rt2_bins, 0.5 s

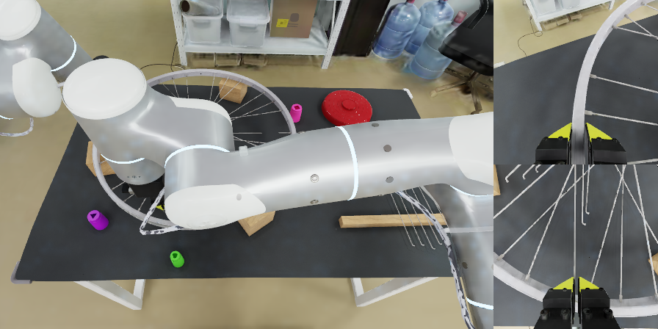R 447 181 113, 4 0 -100, 4 -100 0, 4. L 797 388 84, 32 -13 -94, -39 -92 0, 14. Camera 150 15 722, 56 -4 -83, -1 -100 4

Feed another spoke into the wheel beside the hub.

0 167 130 115 129 116 129 255 128 128 128 128 128 128 255
